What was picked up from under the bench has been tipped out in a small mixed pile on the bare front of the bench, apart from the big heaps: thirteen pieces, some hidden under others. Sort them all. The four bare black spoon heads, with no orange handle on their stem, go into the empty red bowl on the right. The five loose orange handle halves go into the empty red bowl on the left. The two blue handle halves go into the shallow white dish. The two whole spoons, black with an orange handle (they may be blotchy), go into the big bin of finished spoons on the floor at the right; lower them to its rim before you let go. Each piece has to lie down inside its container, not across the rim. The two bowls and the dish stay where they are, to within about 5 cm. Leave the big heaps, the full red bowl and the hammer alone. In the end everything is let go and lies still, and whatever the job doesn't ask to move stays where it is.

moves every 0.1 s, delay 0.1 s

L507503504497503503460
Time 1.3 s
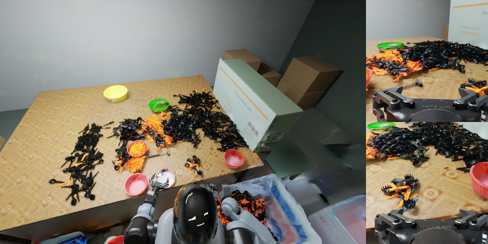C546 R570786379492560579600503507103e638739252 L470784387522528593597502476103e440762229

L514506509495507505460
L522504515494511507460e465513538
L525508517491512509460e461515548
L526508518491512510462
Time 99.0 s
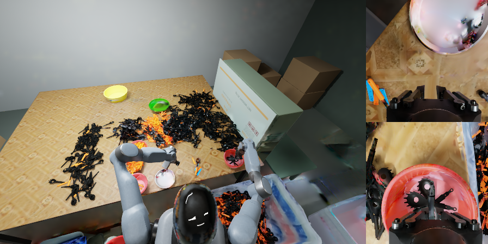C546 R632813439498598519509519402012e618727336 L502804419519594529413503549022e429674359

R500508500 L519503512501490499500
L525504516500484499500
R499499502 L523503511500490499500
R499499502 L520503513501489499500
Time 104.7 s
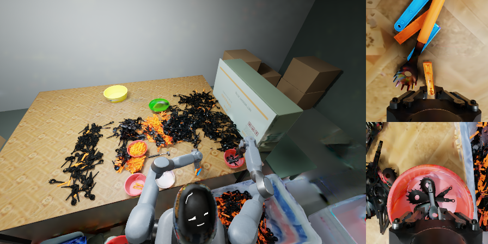C546 R632800438498598518509518402024e620724335 L535827446501588547402509484013e467720365

R500494502 L500481498500500500487
L500471496501500500487
L501470493e483493503
L502475491e485498501
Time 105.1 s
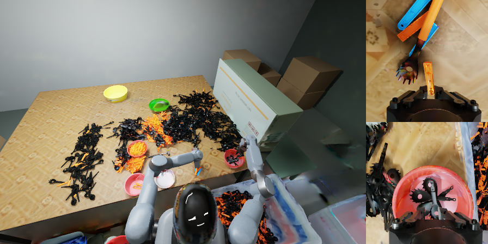C546 R632798439498598519509519402024e621723335 L535818445500588548402508484013e463717366

L503482491
L501486493
L500486495
L500488495
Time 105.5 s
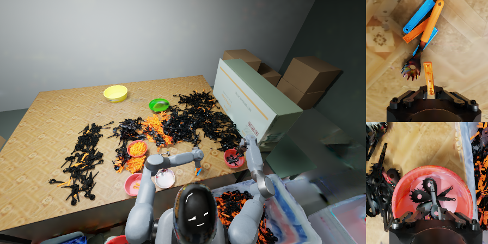C546 R632798439498598519509519402024e621724335 L535813441501588547402509485013e459716366

L500490496
L500491497e495503499
L499491497e494504499
L500492496
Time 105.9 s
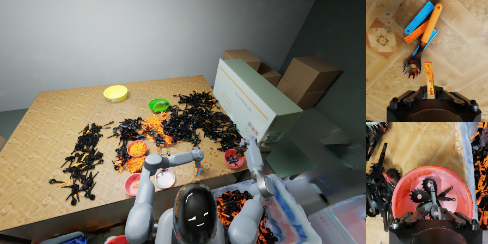C546 R632798439498598519509519402024e621724335 L535810439501588547402509485013e457715366

L500493496
L499494499
L499496501
L499497502
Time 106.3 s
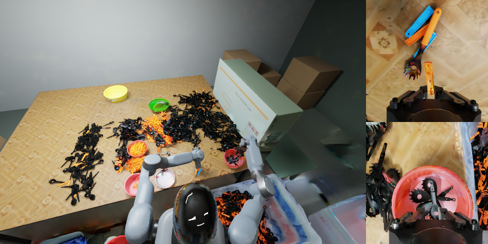C546 R632798439498598519509519402024e621724335 L536809438501588547402509485013e456715366

L499497502
L499497502
L499498501
hold
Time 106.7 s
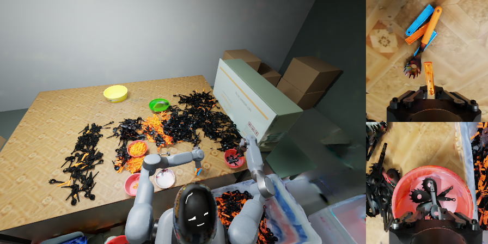C546 R632798439498598519509519402024e621724335 L535808438501588547402509485013e455715366

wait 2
L487498494499497500490
L474496487498493501490
L468495484498492501490
L472494482497494501490
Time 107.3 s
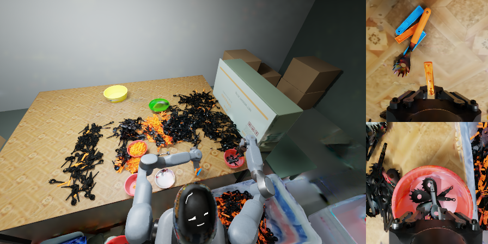C546 R632798439498598519509519402024e621724335 L526807434496589545403508476013e449714366

L472495482497494501490
L472494484498493500490
L471495482498493500490
L471495483498493501490
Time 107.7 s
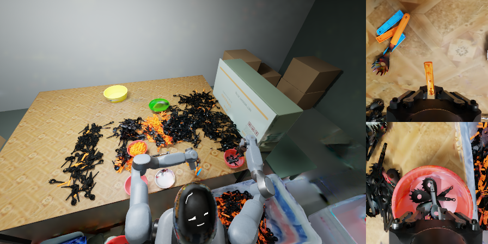C546 R632798439498598519509519402024e621724335 L513805427490591541407506465013e439712364

L472495482498494501490
L471495483498494500490e479482497
L470495483497493501490e480479497
L470493486498493502490
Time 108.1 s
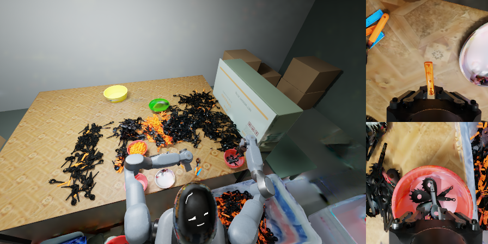C546 R632798439498598519509519402024e621724335 L500803420485592536411503455013e430709362

L470495484498493501490
L469496483498493501490
R490501497500496499500 L469496483497494501490e481480493
R481501494499493498500 L470496483497494501490e482476494
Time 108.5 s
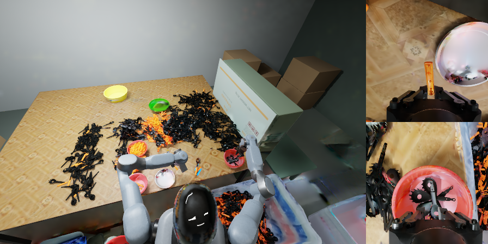C546 R631798438498598519511519402024e621724334 L487801412480593530416500445013e422704359

R476502493498492497500 L468494486499493501490
R471502493499490497500 L469495484498493501490
R468503490498488496500 L469496482497493501490e482483490
R467504489498488496500 L470495483498493501490e483480490
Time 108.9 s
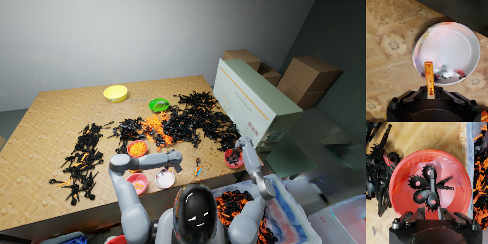C546 R620800434501599516525516404024e622727332 L474799406476594524423497436013e414698354

R465503491498488496500 L469494486499493501490
R466503489498488496500 L469496484498493501490
R465503490498487496500e501497501 L468497483497493501490
R464503490498487496500e500494503 L469497483497493501490e484483487
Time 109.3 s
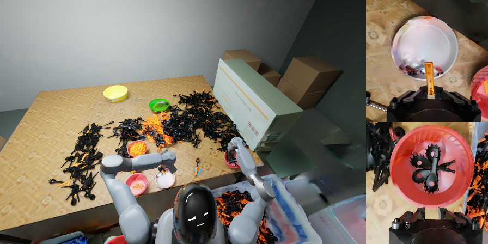C546 R606802430503599513541511410024e622728331 L461797399472594519431494428013e406692349

R467501491498488496500 L468497483498493501490e486480486
R467501491498488496500 L468496486499493501490
R465502491498487496500 L468498484498492501490
R464503490498487496500e496494508 L469499483497493501490
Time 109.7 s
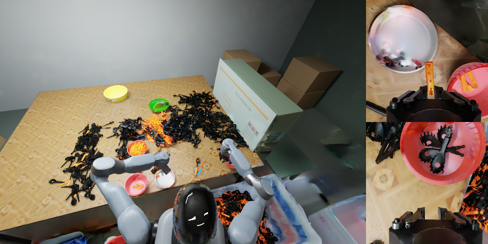C546 R593802426507599512557506418024e621727333 L448795392469594513440491421013e399687342

R465503490498487496500e496491509 L469499483497493501490e486488484
R466501492498487496500 L468500483497493501490e487486484
R465501491498487496500 L468499485498493501490
R466502490498488496500 L468499484498492501490
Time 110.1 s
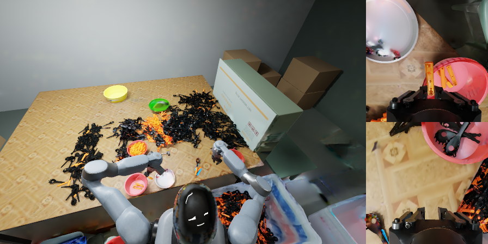C546 R578805420511599509572498430024e617725337 L433795384467594505450487414013e392684333

R466502491498488496500e491489513 L468500483498492501490
R466501491498487496500e490487514 L468501484498493501490e488493481
R466500492499488496500 L468501484497493501490e490491483
R465501491499488496500 L472509488498494501490
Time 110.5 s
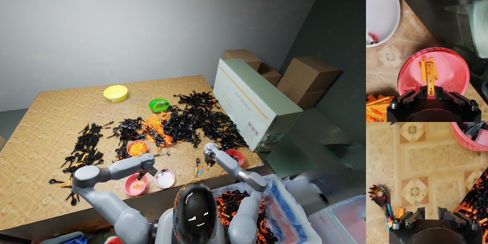C546 R566806416515598509581493442024e613723341 L422795378466594498458483411013e387684327

R465502490498487496500 L475519489499494501490
R467502491498487496500 L476523488498494501490
R468501492498488496500 L485529492499496501490
R470501492498489496500e481487515 L493532498e507504513
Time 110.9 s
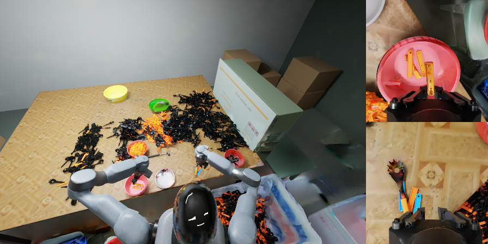C546 R552807412519598509589487457024e606721347 L414804374465594495466482408013e386685324

R475500494499490497500 L497529497e509503514
R480500496499492498500 L496522500
R489500498500496499500 L497513499
R491500498500497498500e492486508 L498511500
